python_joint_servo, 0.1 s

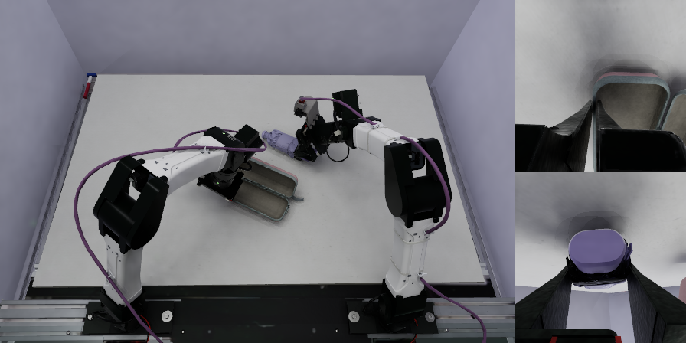R joints 12 119 80 -13 -38 -34, 459 -118 43, 34 69 -63, -87 49 6, 53. L joints -39 113 83 -61 -15 -102, 299 84 37, 16 20 -97, 89 -45 5, 4. Camera -169 25 942, 52 -2 -86, 0 -100 2
right.servo_j([0.208, 2.083, 1.397, -0.233, -0.671, -0.591])
right.gripper.move(0.053)
left.servo_j([-0.675, 1.968, 1.457, -1.066, -0.261, -1.776])
left.gripper.move(0.004)

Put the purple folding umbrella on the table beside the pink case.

right.servo_j([0.208, 2.083, 1.397, -0.233, -0.673, -0.591])
right.gripper.move(0.092)
left.gripper.move(0.000)
